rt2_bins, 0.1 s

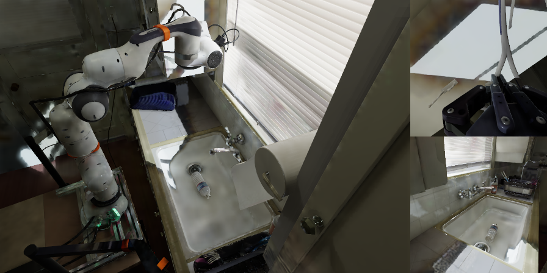R 588 299 678, 13 99 -2, -64 6 -77, 8. Camera 132 -757 1091, 33 64 -70, 89 -46 0

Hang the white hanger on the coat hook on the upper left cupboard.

0 128 128 128 129 128 128 254
